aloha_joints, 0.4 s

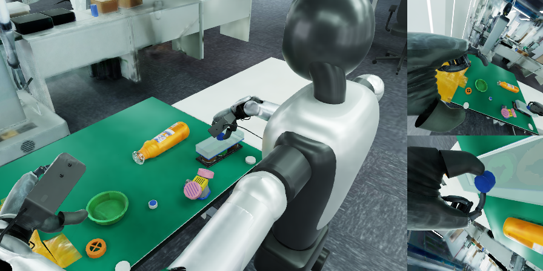R joints -34 -17 24 -78 50 47 19, 483 -234 103, -1 -1 -100, 100 2 -1, 32, tips 50 122 95, 38 140 133, 23 110 67, 1 114 69, -21 114 67. L joints -4 72 33 -79 13 -67 -34, 296 492 455, 1 -84 -54, -100 4 -9, 96, tips 58 -62 138, 79 -167 139, 47 -101 73, 25 -111 71, 5 -114 70. Camera -179 653 886, 53 -62 -58, -76 -65 0
[-0.061, 1.261, 0.573, -1.377, 0.227, -1.174, -0.600, 1.00, 0.058, -0.062, 0.138, 0.079, -0.167, 0.139, 0.047, -0.101, 0.073, 0.025, -0.111, 0.071, 0.005, -0.114, 0.070, -0.602, -0.295, 0.413, -1.363, 0.867, 0.827, 0.336, 0.31, 0.050, 0.122, 0.095, 0.038, 0.140, 0.133, 0.023, 0.110, 0.067, 0.001, 0.114, 0.069, -0.021, 0.114, 0.067]

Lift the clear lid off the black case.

[-0.061, 1.261, 0.573, -1.377, 0.227, -1.174, -0.600, 1.00, 0.058, -0.062, 0.138, 0.079, -0.168, 0.139, 0.047, -0.101, 0.073, 0.025, -0.111, 0.071, 0.005, -0.114, 0.070, -0.605, -0.293, 0.405, -1.371, 0.866, 0.824, 0.341, 0.29, 0.050, 0.122, 0.095, 0.038, 0.141, 0.134, 0.023, 0.110, 0.067, 0.001, 0.114, 0.069, -0.021, 0.114, 0.067]
